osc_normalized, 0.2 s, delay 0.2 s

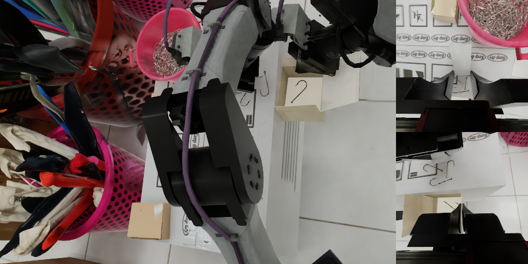R 332 -70 -27, 59 63 -50, 67 -73 -12, 2. L 388 37 24, 42 55 -72, 75 -66 -6, 42. Camera 0 5 697, 46 20 -86, -55 -70 -46

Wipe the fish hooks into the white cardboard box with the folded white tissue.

[0.000, 0.000, 0.000, 0.000, 0.000, 0.000, 0.99, -0.062, -0.040, -0.006, -0.068, 0.053, -0.016, 1.00]
